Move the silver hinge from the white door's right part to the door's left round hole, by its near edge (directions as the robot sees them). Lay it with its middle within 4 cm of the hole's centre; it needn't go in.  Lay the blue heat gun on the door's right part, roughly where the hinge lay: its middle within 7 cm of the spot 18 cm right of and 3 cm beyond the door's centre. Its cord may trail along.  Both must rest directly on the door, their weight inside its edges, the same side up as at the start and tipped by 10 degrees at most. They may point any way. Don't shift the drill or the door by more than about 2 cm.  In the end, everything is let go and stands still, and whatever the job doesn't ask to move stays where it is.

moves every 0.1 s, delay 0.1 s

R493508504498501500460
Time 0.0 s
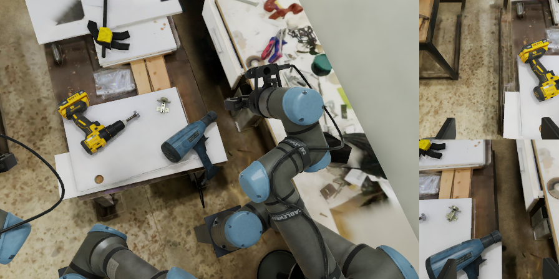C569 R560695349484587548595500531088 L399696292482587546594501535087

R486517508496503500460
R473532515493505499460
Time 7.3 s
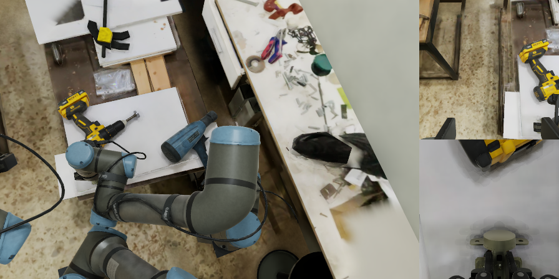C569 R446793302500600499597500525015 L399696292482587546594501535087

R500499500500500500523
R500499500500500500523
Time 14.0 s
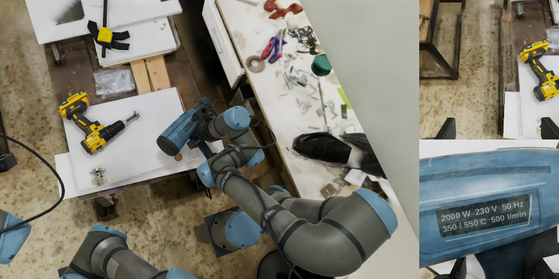C569 R534777343470595507568517572070 L399696292482587546594501535087

R461501543498487497490
R460501544498487497490
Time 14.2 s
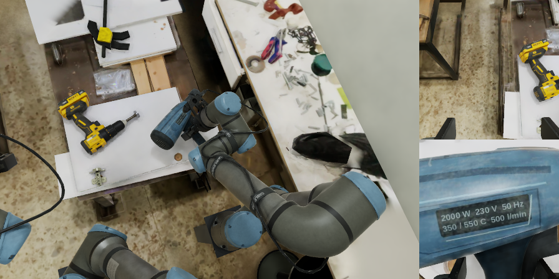C569 R528777351471596503562516576070 L399696292482587546594501535087

R467511537498486497490
R472520531499487497490
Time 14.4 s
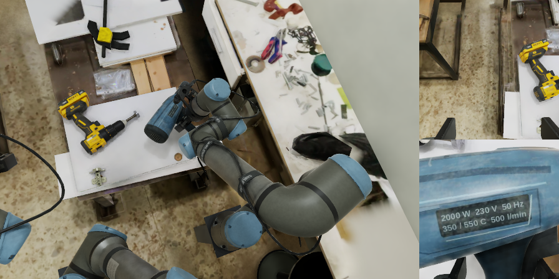C569 R521777358473596499556516581070 L399696292482587546594501535087

R484529517499488497490
R490529510499491498490
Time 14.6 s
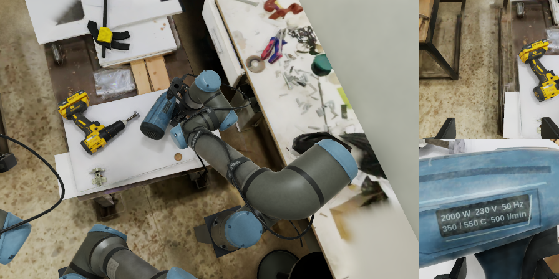C569 R517782363475597496549516585070 L399696292482587546594501535087

R497524502499495499490
R498516502
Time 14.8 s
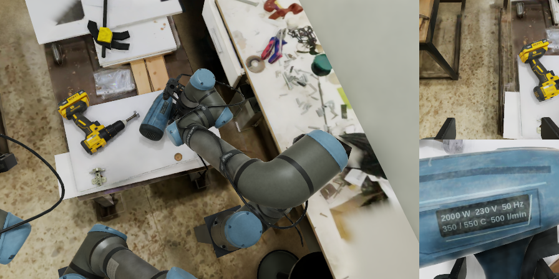C569 R515787365477597494545516588070 L399696292482587546594501535087

R499511501
R500511500
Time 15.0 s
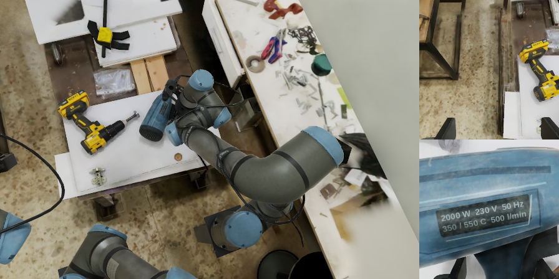C569 R515790365477597494544516588070 L399696292482587546594501535087

R500507500
R500503500
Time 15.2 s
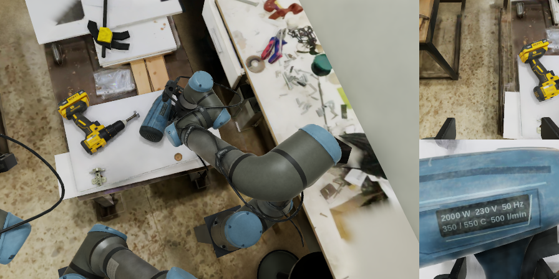C569 R515791365477597494544516588070 L399696292482587546594501535087

hold
hold
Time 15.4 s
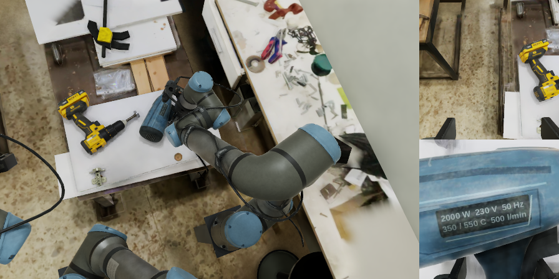C569 R515792365477597494544516588070 L399696292482587546594501535087

hold
R500500500500500500518
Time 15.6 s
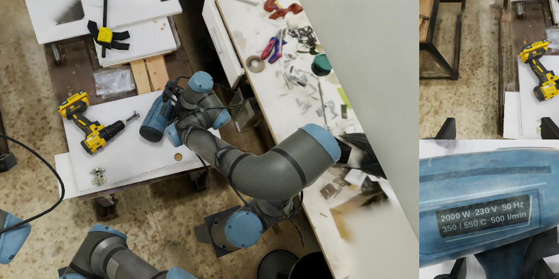C569 R515792365476597494544516588070 L399696292482587546594501535087

R500500500500500500518
R500500500500500500518
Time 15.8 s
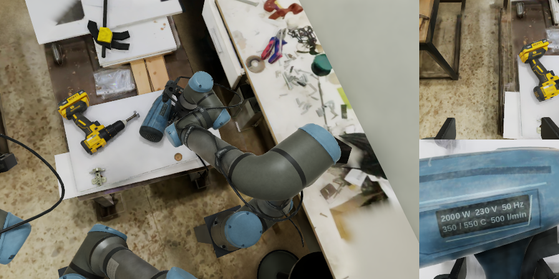C569 R515792365476597494544516588071 L399696292482587546594501535087

R500500500500500500515
R502489500
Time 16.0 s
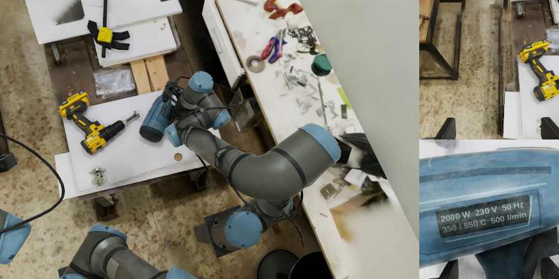C569 R515792365476597494544516588086 L399696292482587546594501535087

R505479501
R508466502
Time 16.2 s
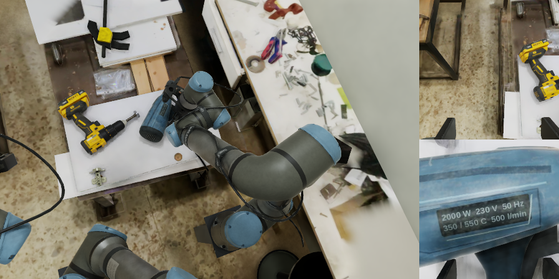C569 R516790365477597494544516588088 L399696292482587546594501535087

R509462503
R508458503
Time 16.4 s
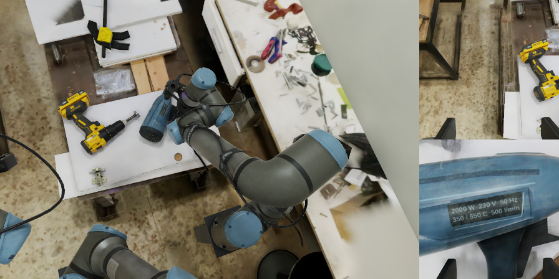C569 R517784365477597494544516588088 L399696292482587546594501535087

R506458502
R503450502
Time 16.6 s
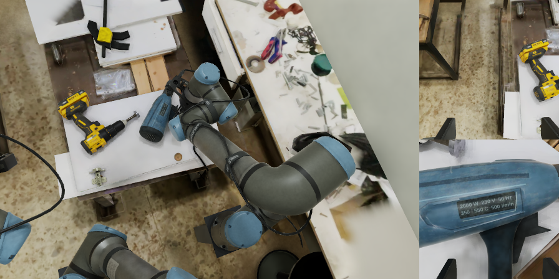C569 R519777366477597494544516588088 L399696292482587546594501535087

R502443501
R500440501
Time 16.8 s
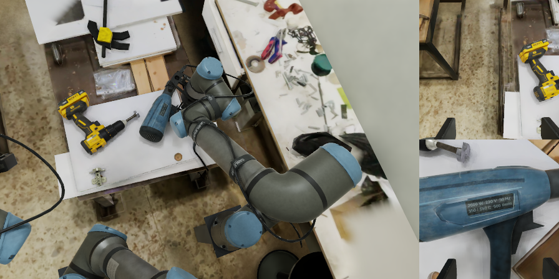C569 R519769366477597494544516588088 L399696292482587546594501535087

R500444500
R499456500
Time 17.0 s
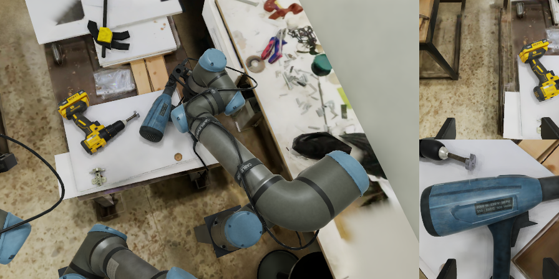C569 R519758366477597494544516588088 L399696292482587546594501535087

R500466500
R500483500
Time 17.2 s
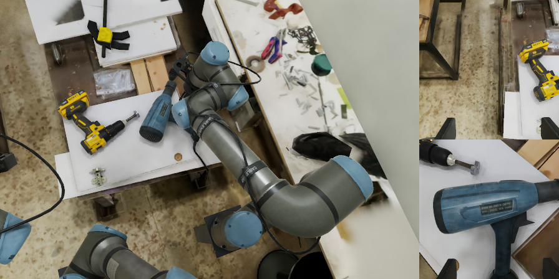C569 R519750366477597494544516588088 L399696292482587546594501535087

R500492500
hold
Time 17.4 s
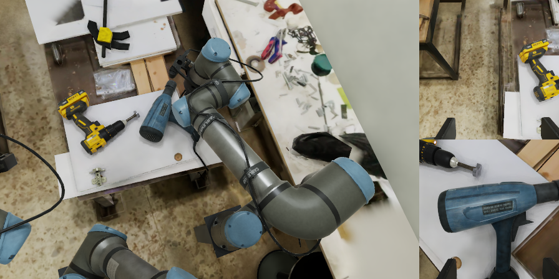C569 R519748366477597494544516588088 L399696292482587546594501535087

hold
hold
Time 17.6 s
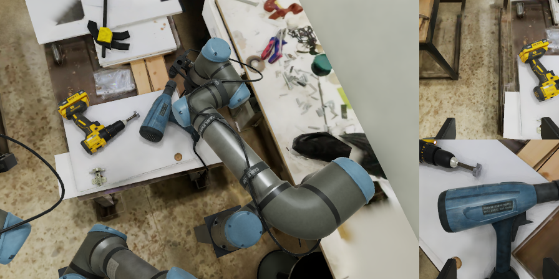C569 R519748366477597494544516588088 L399696292482587546594501535087

hold
hold
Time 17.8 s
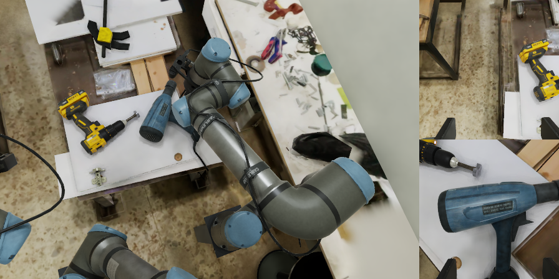C569 R519748366477597494544516588088 L399696292482587546594501535087

hold
hold
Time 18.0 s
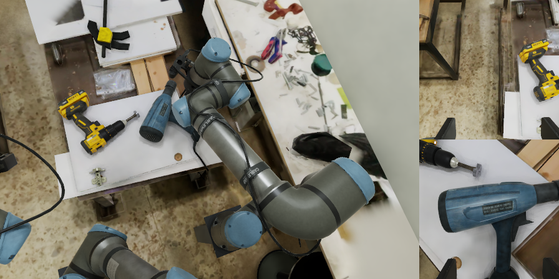C569 R519747366477597494544516588088 L399696292482587546594501535087

hold
hold
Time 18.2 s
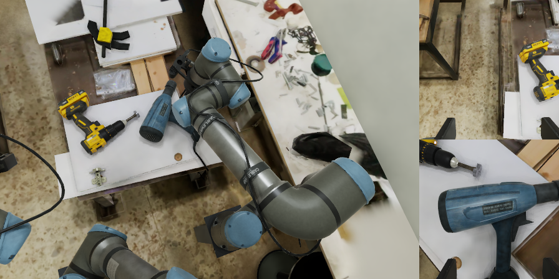C569 R519747366476597494544516588088 L399696292482587546594501535087

hold
hold
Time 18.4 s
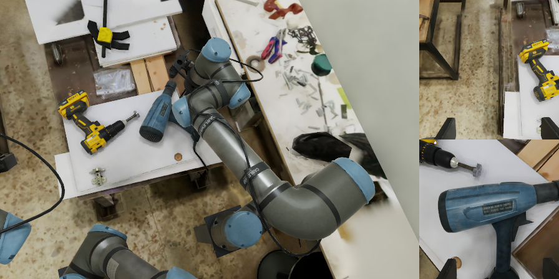C569 R519747366476597494544516588088 L399696292482587546594501535087

hold
hold
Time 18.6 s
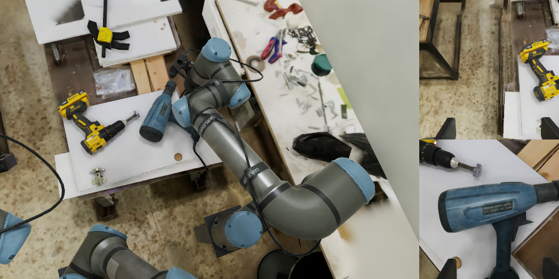C569 R519747366476597494544516588088 L399696292482587546594501535087

done
